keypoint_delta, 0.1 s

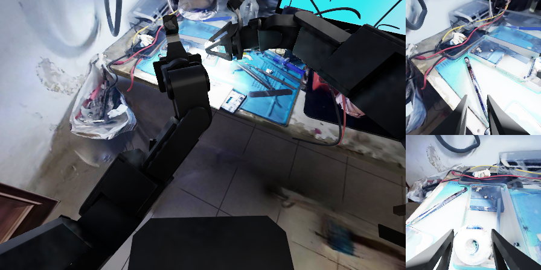R 23 321 492, -92 34 19, 22 5 97, 46. L -74 307 387, -26 43 86, 96 1 29, 24. Base. Camera 374, 0 86 51, 100 0 0

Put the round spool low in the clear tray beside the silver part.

R500497501501500505499499496 L500500500504500502496500499 B500500500
